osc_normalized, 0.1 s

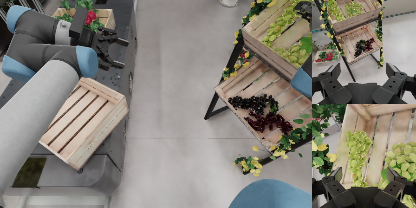R 671 -495 512, 83 -36 -42, -51 -80 -32, 85. L 598 96 437, 4 -91 -42, -98 4 -17, 85. Camera 148 -9 800, 57 0 -82, 0 -100 0

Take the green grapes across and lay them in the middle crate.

[-0.006, 0.002, 0.002, 0.000, 0.000, 0.000, -1.00, 0.000, 0.000, 0.000, 0.000, 0.000, 0.000, -0.99]
